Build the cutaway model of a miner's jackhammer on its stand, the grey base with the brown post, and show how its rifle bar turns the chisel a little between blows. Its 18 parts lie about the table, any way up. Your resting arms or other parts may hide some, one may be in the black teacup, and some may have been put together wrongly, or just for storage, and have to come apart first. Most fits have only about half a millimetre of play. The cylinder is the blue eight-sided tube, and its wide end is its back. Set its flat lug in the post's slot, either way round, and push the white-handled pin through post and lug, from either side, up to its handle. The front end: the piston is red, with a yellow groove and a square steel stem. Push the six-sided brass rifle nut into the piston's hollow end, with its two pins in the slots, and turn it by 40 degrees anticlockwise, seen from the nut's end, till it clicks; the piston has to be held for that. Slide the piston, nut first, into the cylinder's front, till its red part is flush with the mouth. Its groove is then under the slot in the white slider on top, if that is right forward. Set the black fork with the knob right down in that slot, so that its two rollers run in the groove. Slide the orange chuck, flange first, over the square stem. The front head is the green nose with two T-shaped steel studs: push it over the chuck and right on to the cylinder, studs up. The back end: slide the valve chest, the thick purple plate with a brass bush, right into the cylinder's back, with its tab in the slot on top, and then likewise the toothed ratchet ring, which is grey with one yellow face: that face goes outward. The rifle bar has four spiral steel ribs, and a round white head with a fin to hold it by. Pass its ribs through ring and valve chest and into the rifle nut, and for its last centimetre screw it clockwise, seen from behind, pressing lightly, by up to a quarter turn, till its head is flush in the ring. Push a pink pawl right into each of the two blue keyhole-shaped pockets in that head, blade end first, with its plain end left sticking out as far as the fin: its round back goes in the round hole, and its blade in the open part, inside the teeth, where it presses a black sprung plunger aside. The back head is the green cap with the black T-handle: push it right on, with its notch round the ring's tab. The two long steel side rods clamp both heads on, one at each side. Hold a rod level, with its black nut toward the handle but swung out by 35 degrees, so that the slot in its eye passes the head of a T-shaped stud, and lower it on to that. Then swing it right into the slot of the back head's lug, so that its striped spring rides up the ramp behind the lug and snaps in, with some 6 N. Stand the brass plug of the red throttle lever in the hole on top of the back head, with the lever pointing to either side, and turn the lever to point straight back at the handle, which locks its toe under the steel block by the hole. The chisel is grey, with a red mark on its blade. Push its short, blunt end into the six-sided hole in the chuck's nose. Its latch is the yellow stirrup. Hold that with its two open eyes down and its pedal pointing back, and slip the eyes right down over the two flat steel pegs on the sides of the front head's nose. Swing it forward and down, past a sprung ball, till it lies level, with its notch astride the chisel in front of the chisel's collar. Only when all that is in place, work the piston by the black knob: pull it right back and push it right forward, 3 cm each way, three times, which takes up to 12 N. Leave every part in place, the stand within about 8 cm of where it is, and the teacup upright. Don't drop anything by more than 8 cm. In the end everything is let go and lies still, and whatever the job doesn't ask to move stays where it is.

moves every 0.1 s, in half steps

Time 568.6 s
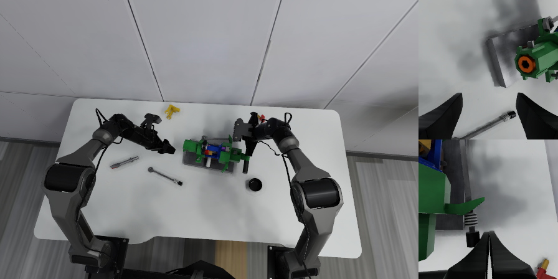C567 R526724342462588527515477596000 L455724329558581495572446456070

R496496474
R494498470
R493500466496496499500
R491502465494496499500
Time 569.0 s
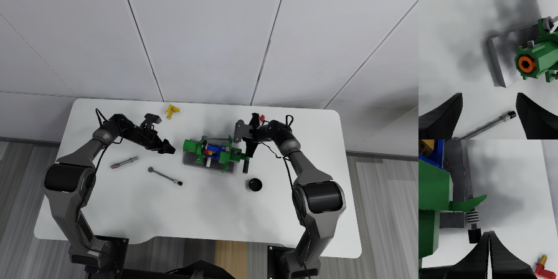C567 R527723341462588529516475595000 L455724329558581495572446456070

R490504463492494500500
R486506460492494500500
R485508458492494500500
R484508453490492500500
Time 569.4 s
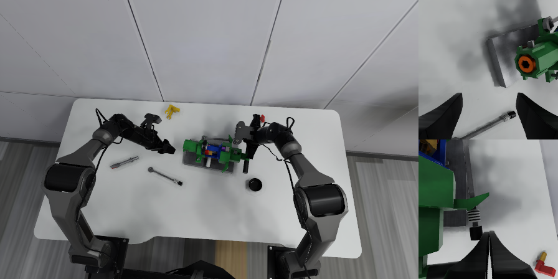C567 R527722340463587531518474595000 L455724329558581495572446456070

R480510450490492500500
R480510450490490500500
R479510448490490500500
R480508452489492502500
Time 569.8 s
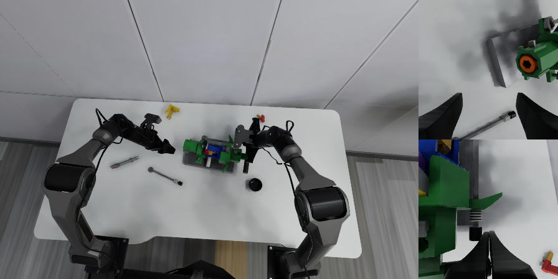C567 R527723337463588530517475595000 L455724329558581495572446456070

R481506459491492502500
R483504467494494501500
R482504469492492500500
R482504469492492500500
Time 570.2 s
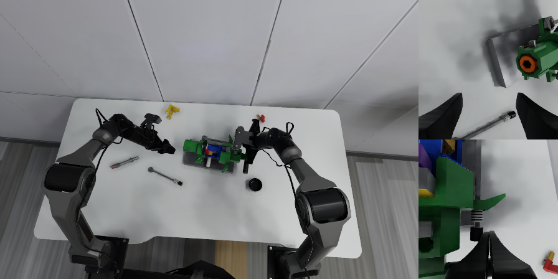C567 R527723336463588530517475595000 L455724329558581495572446456070

R482506469492492500500
R482506469492492500500
R482506469490492500500
R482504469490492500500
R482504469490492500500
R482506469492492500500
R482504469492490500500
R482506469492490500500
R482504469490492500500
R482504469490492500500
R482504469490492500500
R482506469492490500500
R482504469492490500500
R482504469492490500500
R482506469490492500500
R482504469490492500500
R482504469490492500500
R482504469492490500500
R482504469492490500500
R482506469492490500500
R482506469490492500500
R482506469490492500500
R486504478492494500500
R489502485494494501500
R492502492496496501500
R492502492496496501500
R493502496
R496500501498498502500
R499500506
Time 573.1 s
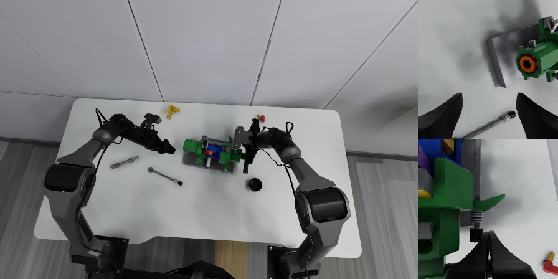C567 R526723336463588530517475595000 L455724329558581495572446456070

R500498508500500500500
R498498508
R499496506
R500496502
